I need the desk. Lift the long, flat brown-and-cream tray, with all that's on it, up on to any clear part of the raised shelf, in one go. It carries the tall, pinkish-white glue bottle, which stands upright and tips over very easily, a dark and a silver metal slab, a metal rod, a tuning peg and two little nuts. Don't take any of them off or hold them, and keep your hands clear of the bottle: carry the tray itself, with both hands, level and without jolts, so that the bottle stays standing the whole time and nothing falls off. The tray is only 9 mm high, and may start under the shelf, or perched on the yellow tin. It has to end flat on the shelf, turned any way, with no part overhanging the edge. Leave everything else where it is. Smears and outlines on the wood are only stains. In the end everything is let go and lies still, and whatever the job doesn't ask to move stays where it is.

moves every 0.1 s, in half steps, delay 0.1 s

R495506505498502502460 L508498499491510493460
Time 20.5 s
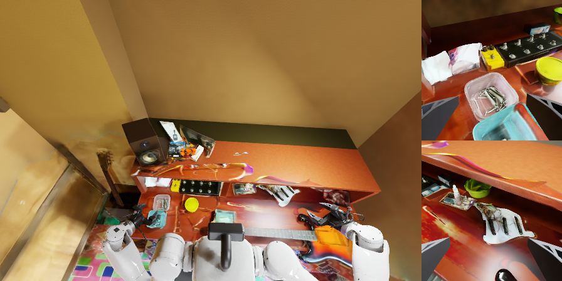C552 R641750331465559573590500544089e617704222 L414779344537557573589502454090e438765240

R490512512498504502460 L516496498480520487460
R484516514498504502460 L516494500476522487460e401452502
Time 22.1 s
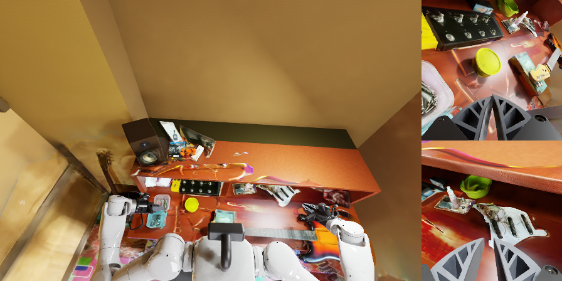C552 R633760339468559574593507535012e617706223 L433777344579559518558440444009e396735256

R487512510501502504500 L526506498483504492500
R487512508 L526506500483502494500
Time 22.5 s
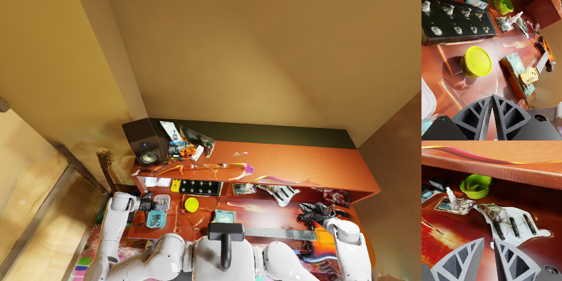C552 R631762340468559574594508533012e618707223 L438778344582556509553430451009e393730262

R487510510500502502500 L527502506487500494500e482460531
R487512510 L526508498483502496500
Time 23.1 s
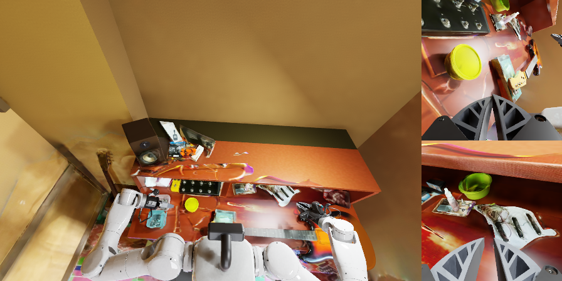C552 R628765343469559575595511531012e618707224 L447778346587550502547420462009e390723270

R487512510 L526508498486500498500
R487512508501502504500 L526508500488500498500
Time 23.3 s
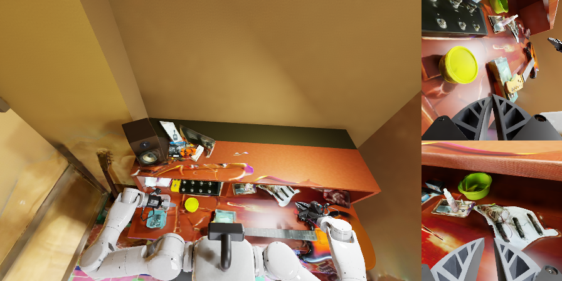C552 R627766344470559575595511530012e619708225 L450778347587549501546418466009e389720273

R487510508 L527502504490498497500
R487510510500502502500 L527500506490498497500e494448541
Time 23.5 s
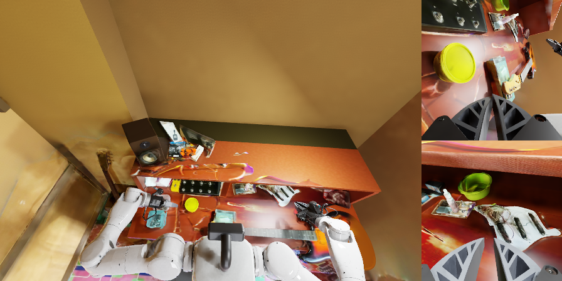C552 R626767344470558575595512529012e619708225 L453779347588548499545416470009e388718275

R487512510 L529500506491498495500e497466535
R487512510498500502500 L519506503490500501500
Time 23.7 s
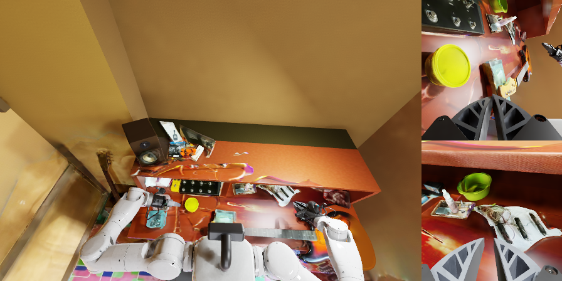C552 R625769345470558576595513528012e619709225 L456780347589546498544414475009e388715279

R487510510499502504500 L528498510492496497500
R487510510 L532498514493496495500e505524505
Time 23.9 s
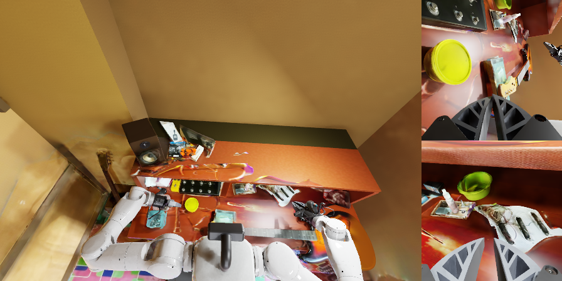C552 R624770346470558576595514527012e620709226 L458780348589546497545413479009e388717280

R487512508500502502500 L531500508493496495500e503514510
R487510510 L528500510493496497500
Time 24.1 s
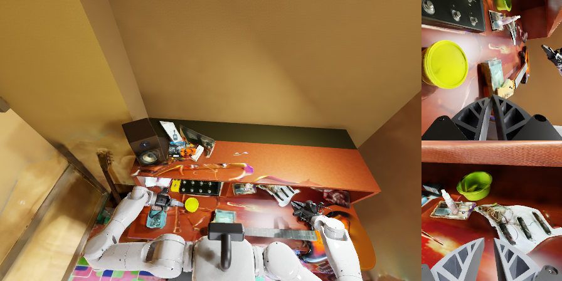C552 R623771347470558576595514526012e620709226 L461781349589545497543412482009e389719280

R487512510501502504500 L531500508493496497500
R487510510 L531502506493496497500
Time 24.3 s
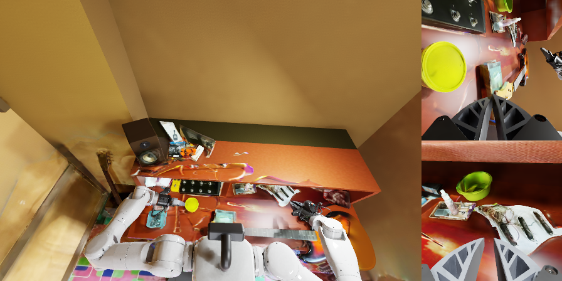C552 R622772348471558576596515525012e620709227 L464781350590544498543411485009e389720281

R487512508 L529500506493496497500
R487510510500502502500 L529502506492496497500
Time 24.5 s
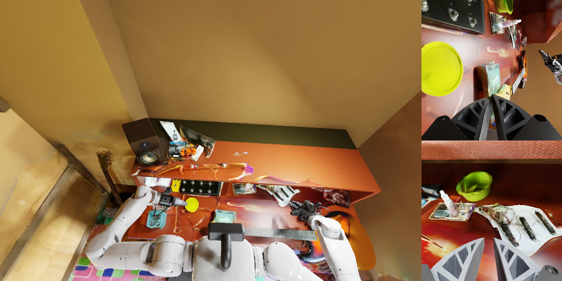C552 R621773348471557576596516525012e620710227 L466781350590543498543410488009e389721282

R487510510 L529502506494498499500
R485510508500502502500 L529500508494498499500
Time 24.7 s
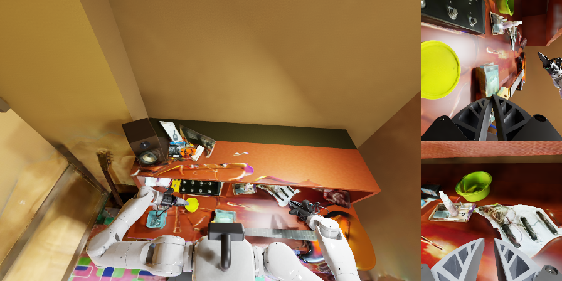C552 R620774349471557577596516524012e621710228 L469782351590543498542410492009e390721283

R485512508 L531500508494496499500
R487512508499502504500 L529502508494496499500
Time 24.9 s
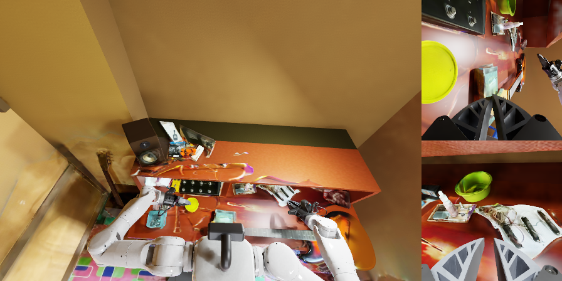C552 R619776350472557577596517522012e621710228 L473782352590543499543410495009e390722284

R487510510 L529502508494496499500
R487510510 L531502506494496499500
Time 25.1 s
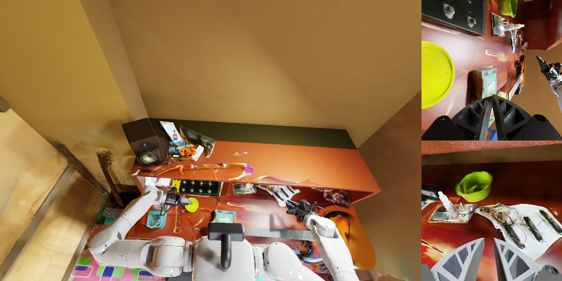C552 R618777351472557577596518521012e622711229 L475783353590543499543410499009e390724285

R487510510500502502500 L531502506496496499500
R487512510 L529504506496494499500
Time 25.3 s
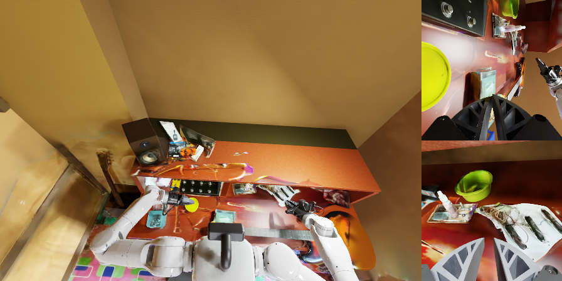C552 R617777351472557577596519521012e622711230 L477783353590543500543410500009e391725286

R487512508501502504500 L531504506494494499500e502498514
R487510508 L531504504494496501500e502498516
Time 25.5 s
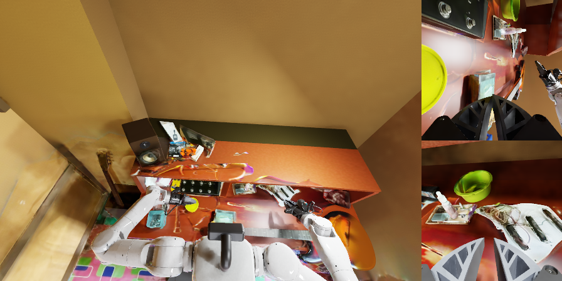C552 R616779352472556578596520520012e623711231 L481784354591542502542409505009e391726287

R487510510 L525502508496496503500
R487510510498502502500 L528500510498496500500
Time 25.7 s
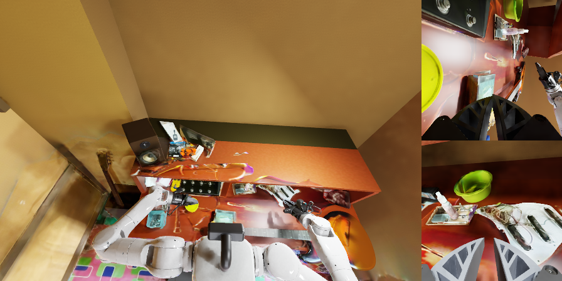C552 R615780353473556578596520519012e623712231 L483784355590544503543410506009e392726288

R487510510 L531504506496496501500
R487512510500502502500 L531504506496496501500
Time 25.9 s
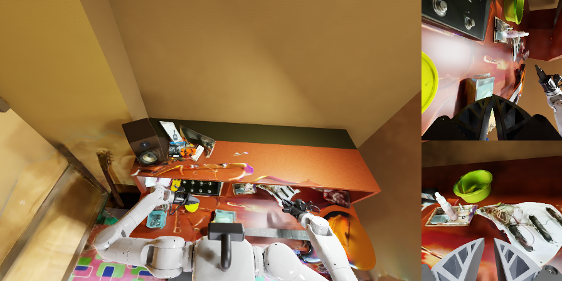C552 R615781354473557578596521518012e623712232 L486785356590544503544410508009e392727289

R487512510 L531504506496496501500
R487512508498500502500 L529504506496494501500e504504514
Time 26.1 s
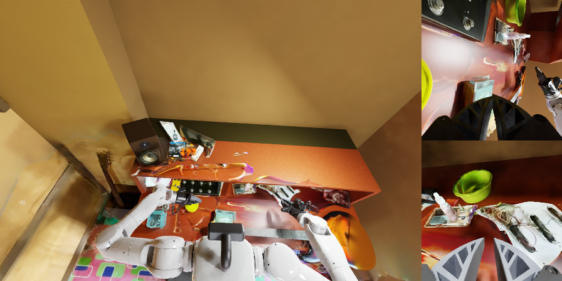C552 R613782355474556578596522517012e624712233 L489786357589545505544411511009e393728290

R487510508499502504500 L529504506496494501500e504502516
R487510510 L527504506496496503500
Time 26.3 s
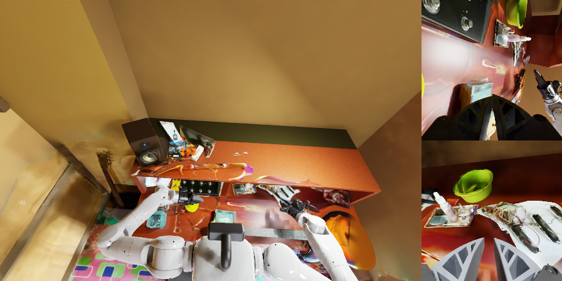C552 R612783356473556578596523516012e625712234 L492787357589545506544411513009e393729291

R487510510 L529502508498496502500
R487510510498502502500 L531504506498496502500
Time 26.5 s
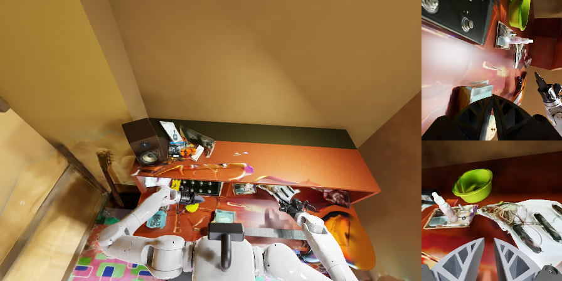C552 R612784356474556578596523516012e625713235 L494787358588546507545412515009e394729292

R487512508 L531506506496496503500
R487510508 L529504506498496502500
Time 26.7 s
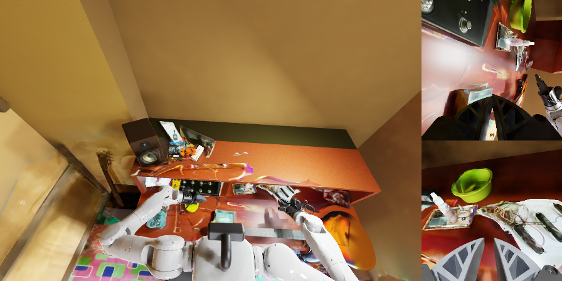C552 R610786357474557578596524514012e626713237 L497788359587548509546413517009e395731293

R487510510500502502500 L531504506498496502500
R487510510 L531506506499496504500
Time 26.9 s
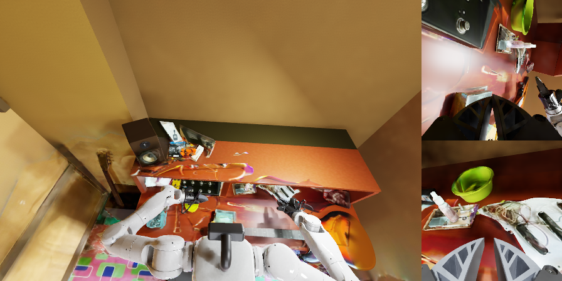C552 R610786358474556578596524514012e626713237 L499789360587549510547413518009e395732294

R487512508498502502500 L531504506499496504500
R487510510 L529502506498496502500
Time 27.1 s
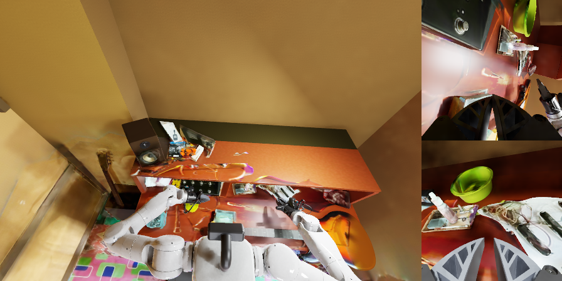C552 R609787359475556579596525513012e627713239 L502790361585551511548415519009e396734295

R487510510498500502500 L529504508499496504500
R487510510499502504500 L529506508499496504500
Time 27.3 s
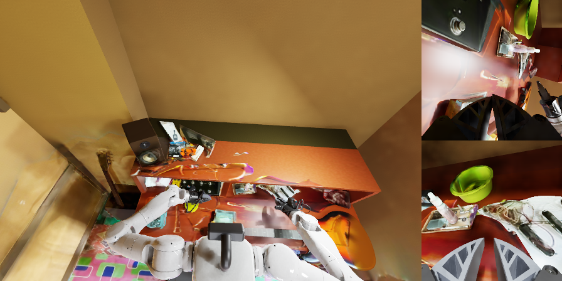C552 R607789360475557578596526512012e627713240 L505791363584553513550416521009e398736296

R489512510 L531504506501496504500
R489512510498502502500 L531506506501496506500
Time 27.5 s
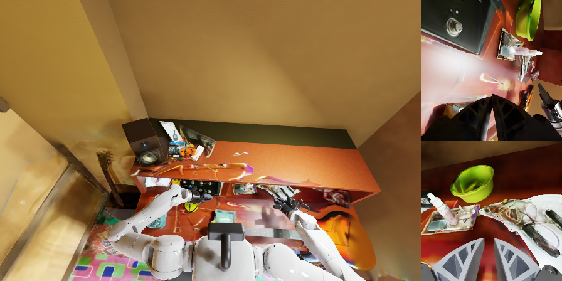C552 R606790361475556579596527511012e628713242 L507791364582555515551417522009e399737298

R491512509 L531504506501496506500
R489510510498502500500 L529504508503496506500
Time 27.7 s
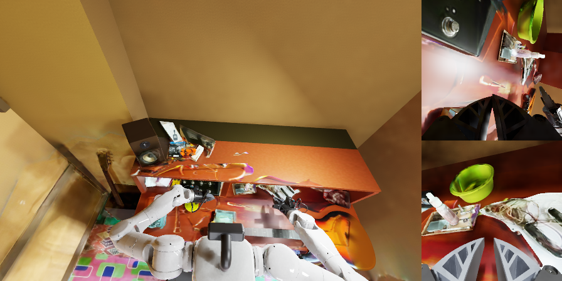C552 R605791362475557578595528510012e629713244 L510792365581557517553418523009e401739299

R489512510 L529506508503496506500
R487510510498500502500 L529506506501496506500
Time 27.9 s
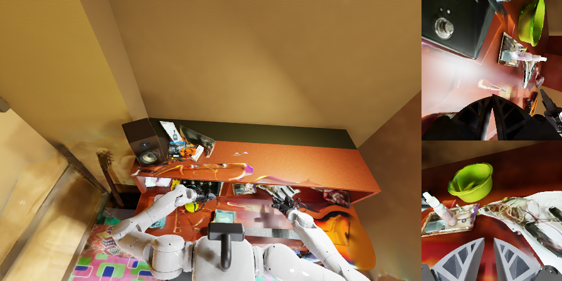C552 R604792363476557578596528509012e629713245 L512793366579559519554419523009e402741300

R489510510 L531506506501496506500
R491510509498502502500 L531506508503498508500
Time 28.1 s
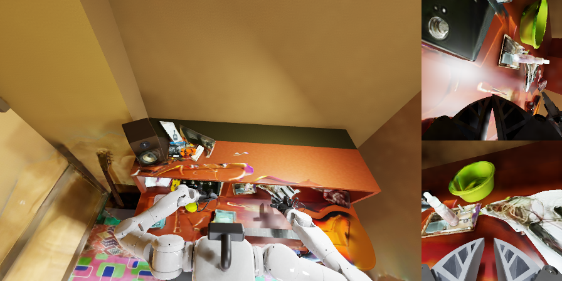C552 R603793364475558578595529509012e630713247 L515794367577561521556421524009e404743302

R489510510 L529506508503498508500
R489510510498502502500 L530506510505496507500
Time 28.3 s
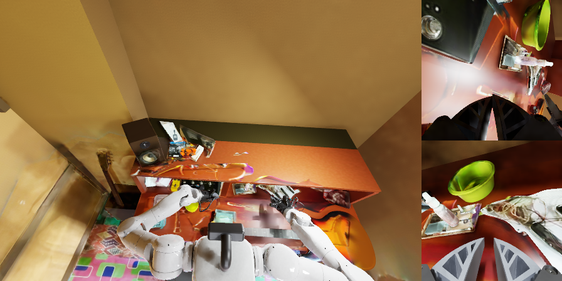C552 R602794364476558578595530507012e630713249 L518795368575563522558422524009e406744304

R489510510496502503500 L529508508505496509500
R491512509 L529506506503498510500
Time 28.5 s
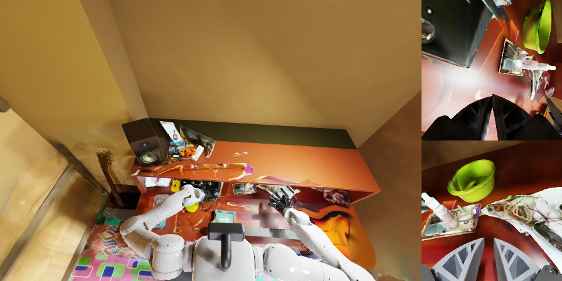C552 R601795365476558578595531506012e631713250 L519796369572565525560424524009e408746305

R492510511498502500500 L529504508505498509500
R489512510 L530506510505498509500
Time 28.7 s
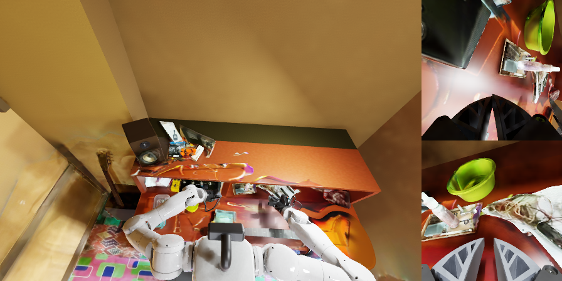C552 R601796366477559577595531505012e632713253 L522797370569568527564426523009e411748307

R487510510498502502500 L529508508505498509500
R489510510496502503500 L528508512508498511500
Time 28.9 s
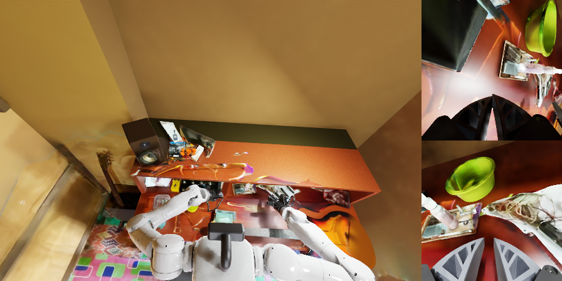C552 R599797367477559577595532504012e632712255 L525798371566570529566428522009e414749309

R492510511 L528510510508498513500
R492510511496502501500 L528508510508498513500
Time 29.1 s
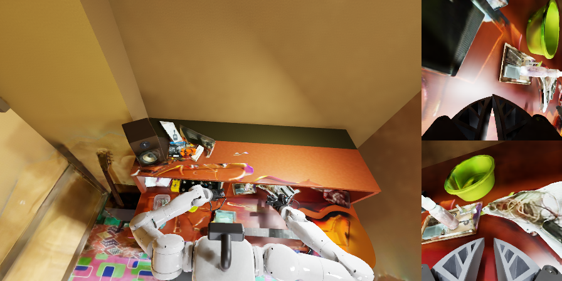C552 R598798368477559577594533503012e632712258 L527799373562572532569431521009e417750311

R491512509 L528508510508498513500
R488510512498500500500 L528508512508498515500e541518518
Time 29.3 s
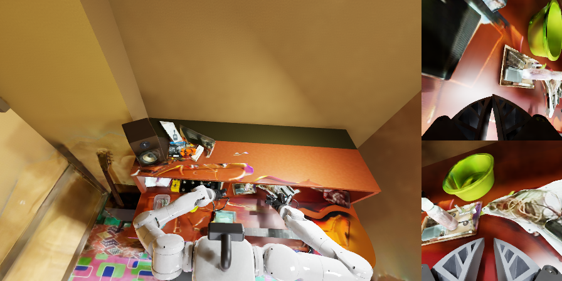C552 R598799369477560576594533502012e633712260 L529800374558574534572434520009e420751313

R489510510496502503500 L528508512508500515500e543518516
R491510509 L528506510510500513500
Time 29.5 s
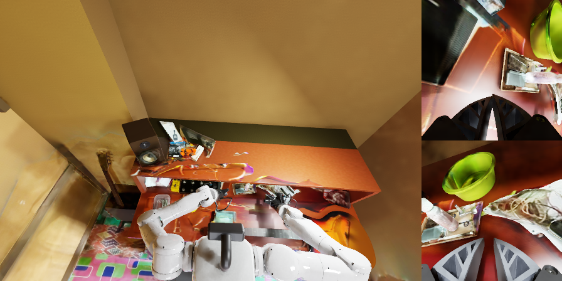C552 R596800370477561576594534500012e633711263 L532801376553576538577438518009e425753315

R493508509498500500500 L522508511510500513500
R493510507496500501500 L521508507508500513500
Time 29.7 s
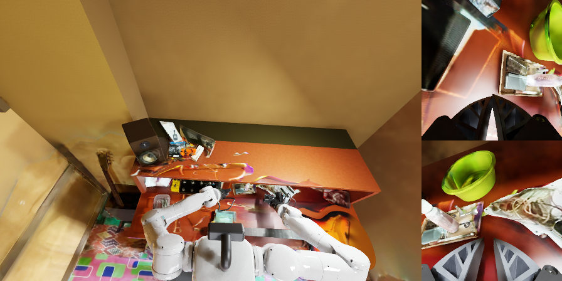C552 R596800371477561576594535500012e633711265 L533802377550577540579441517009e428754317

R493508507 L519506507508500511500
R493508507496502501500 L519504507508502511500
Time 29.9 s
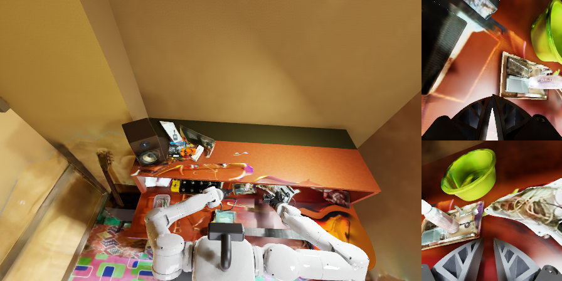C552 R595801372477562575594535500012e633710267 L535803378545578543582445515009e432754319

R493510507 L513506508508500511500
R491510507496502501500 L513504508508500511500
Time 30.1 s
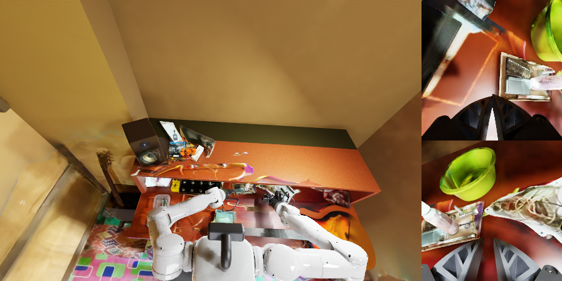C552 R594801373478563575593535498012e633710269 L536804379542579545584447514009e434755320

R493512505 L513506504507502509500
R493508507 L513504506507502507500
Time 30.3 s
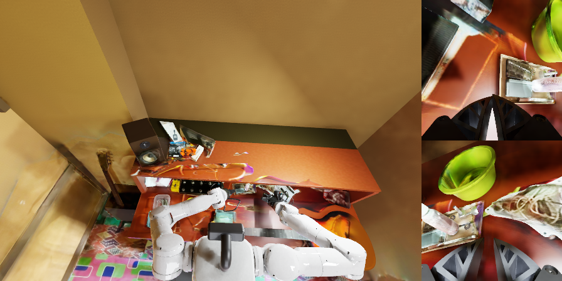C552 R593802374478563574593536497012e633710271 L537804380539579547586451512009e436755321

R495508505496500501500 L509504505505500507500
R496506503 L508502503503500506500
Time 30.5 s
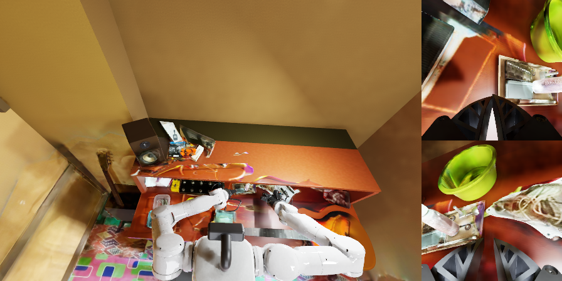C552 R593803374478564574593536497012e633710273 L538805380537579548587452511009e438755322

R497506505 L508502501503500506500
R497506505498502500500 L505502503505500505500
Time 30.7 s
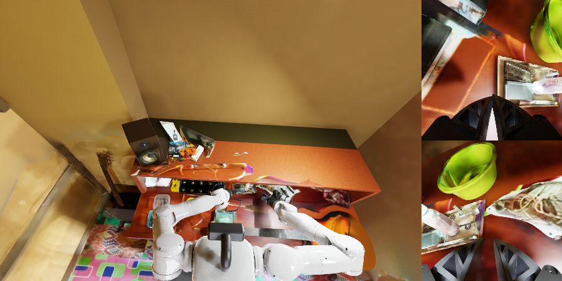C552 R592803375478564573593536496012e633709274 L538805381535579550588455511009e439755323

R495506505 L507502503505502505500
R495506505 L505502503503502506500
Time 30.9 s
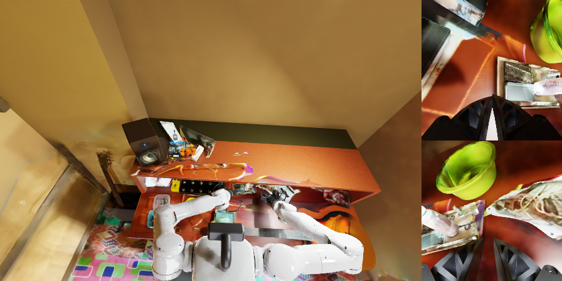C552 R592804375478565573593536495012e633709275 L539806381534579551589456510009e440755323

R497506505498500500500 L506502501503502506500
R497506505 L507502503505500505500
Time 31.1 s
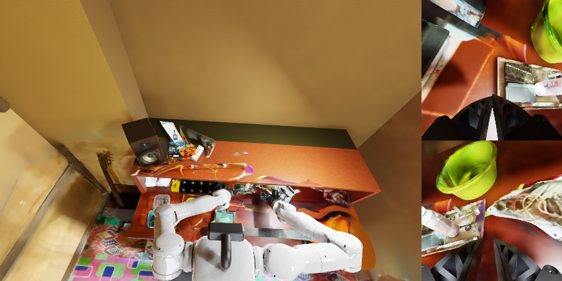C552 R592804376478565573593537495012e633709276 L539806381533579551590457509009e441754324

R495504505496500501500 L506502501505500505500
R495504507 L506502501
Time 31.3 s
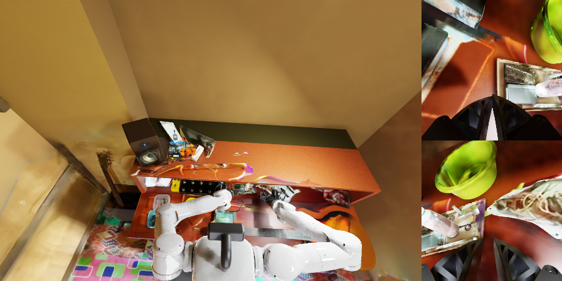C552 R591805376478566572593537494012e633709278 L539806382531579553591459508009e442754324

R497502508 L507502503503502504500
R497504507498500500500 L507502503505502505500
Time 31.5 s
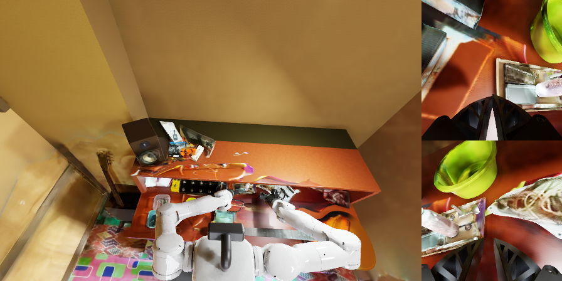C552 R591805377478566572593537494012e633709279 L540806382530579553591460507009e443754325

R495504505 L507502503505500505500
R495502505 L504502501
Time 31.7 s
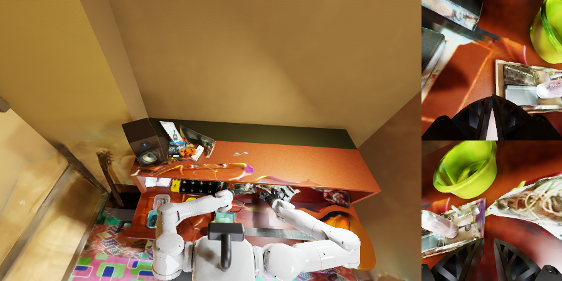C552 R590806377478567571593537494012e633709280 L540807382528579555592462507009e444754325

R499502504
hold
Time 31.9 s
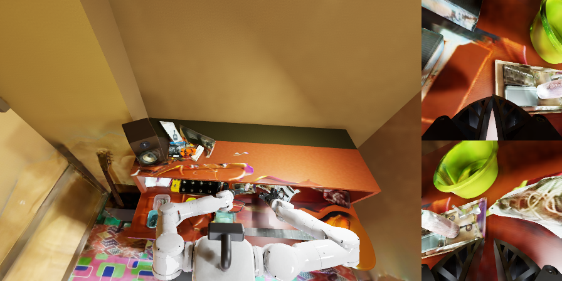C552 R590806377478567571593537494012e633709280 L540807382528579555592462507009e445754325

hold
hold
